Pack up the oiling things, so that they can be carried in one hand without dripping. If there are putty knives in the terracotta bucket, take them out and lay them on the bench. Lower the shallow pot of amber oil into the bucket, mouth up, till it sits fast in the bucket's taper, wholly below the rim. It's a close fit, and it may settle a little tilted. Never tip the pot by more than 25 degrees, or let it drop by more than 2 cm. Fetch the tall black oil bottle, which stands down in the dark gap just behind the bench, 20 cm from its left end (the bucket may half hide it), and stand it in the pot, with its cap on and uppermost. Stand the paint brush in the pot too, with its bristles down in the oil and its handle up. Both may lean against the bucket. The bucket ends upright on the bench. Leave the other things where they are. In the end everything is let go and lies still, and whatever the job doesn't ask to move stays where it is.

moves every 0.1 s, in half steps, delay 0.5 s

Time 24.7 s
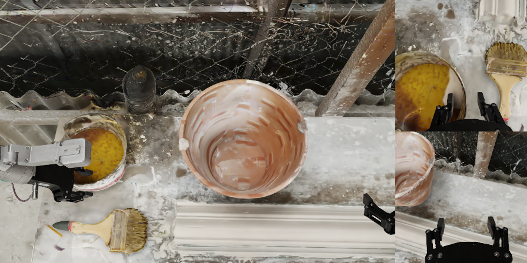C567 R581665291480558579597498526071e574659170 L445698305553585505510500401039e404613229

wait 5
L500500500500502500461
L500500500500502500461
L500500500500500500474
L500500500500500500493
hold
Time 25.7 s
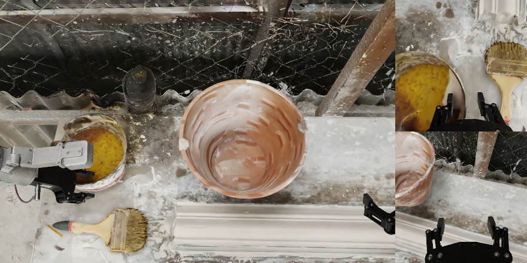C567 R581665291480558579597498526071e574659170 L445700305553585505510500400039e404614229

hold
hold
hold
hold
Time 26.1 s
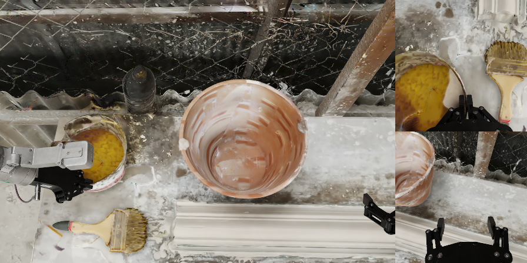C567 R581665291480558579597498526071e574659170 L445700305553585505509500400004e405614230

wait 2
L500490500
L500480498
L508456499
L516436501
L534414503
L547402506502498500497
L559398509
L565398509504498498497
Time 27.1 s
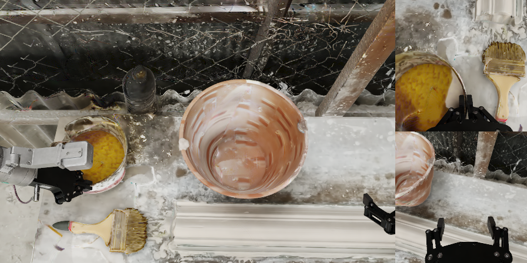C567 R581665291480558579597498526071e574659170 L445699304553585504509499400004e404614229

L567398509
L567398509504498498497e505452514
L571400508e512452519
L571406508504498502497
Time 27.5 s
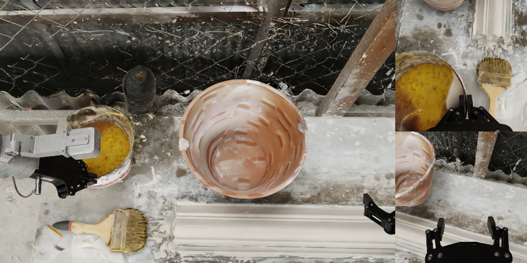C567 R581665291480558579597498526071e574659170 L452682304552586504510498401004e399606228

L569428505502496500497
L569444505502496498497
L562458503
L566466503502496500497
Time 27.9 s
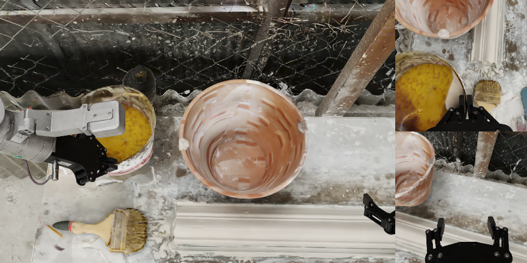C567 R581665291480558579597498526071e574659170 L464665304553585505512498401004e398600229

L571474504502492500497
L574476502502494498497
L548482500
L548486500500496500497
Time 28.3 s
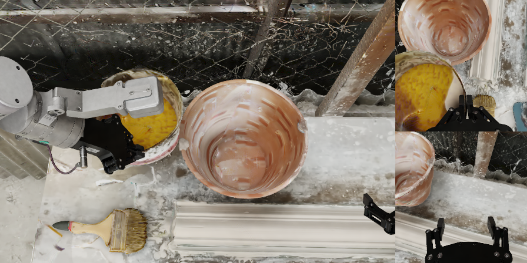C567 R581665291480558579597498526071e574659170 L479651305552585506515498401004e403594234

L560486503500492500497
L576480500502494498497
L546486500
L546496500500492498497
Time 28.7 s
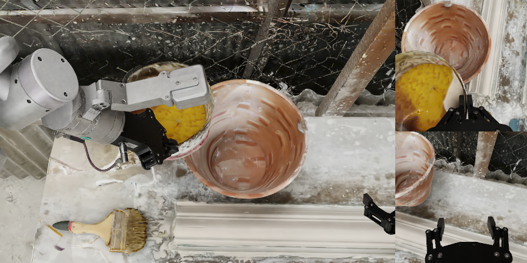C567 R581665291480558579597498526071e574659170 L492647305552585509520498402004e410593238

L560504503500486500497
L572506494498490498497e545508515
L566518495498486498497e541518511
L554532502500482500497
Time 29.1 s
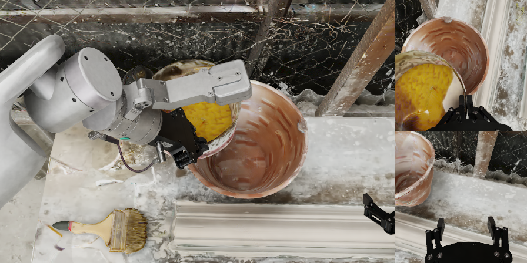C567 R581665291480558579597498526071e574659170 L504645305551585511524498403004e417594241

L558536495498484498497
L548546494494486496497
L540556497494488496497
L528556500494488496497
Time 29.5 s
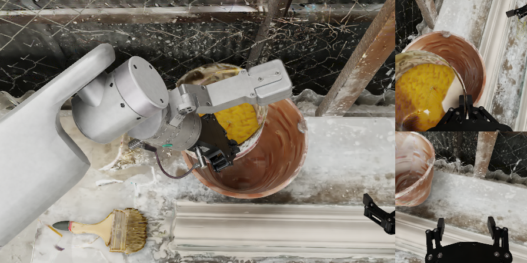C567 R581665291480558579597498526071e574659170 L516646305551585515532497405004e424597243

L518530499496492496497e512502501
L508526501496496498497e502484504
L497526512498498500497
L497528508
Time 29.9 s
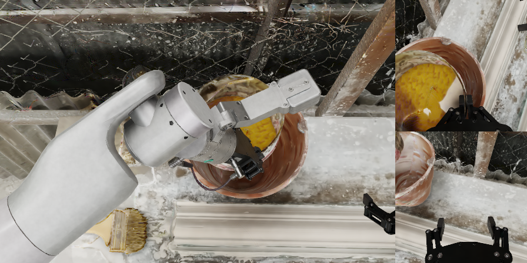C567 R581665291480558579597498526071e574659170 L526655305549585519543495410004e432606244

L502524504498500498497
L502520502498500498497
L500514504498498500497e502488504
L500512504e502482506
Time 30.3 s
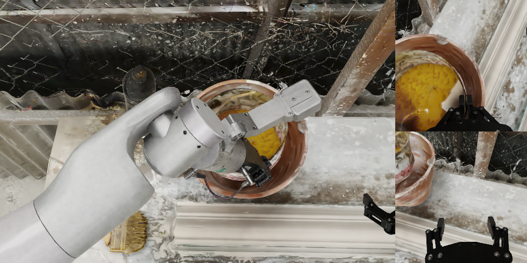C567 R581665291480558579597498526071e574659170 L529663304550585518547490412004e435609244

L497510508500500500497
L496510506
L498510506
L500504504
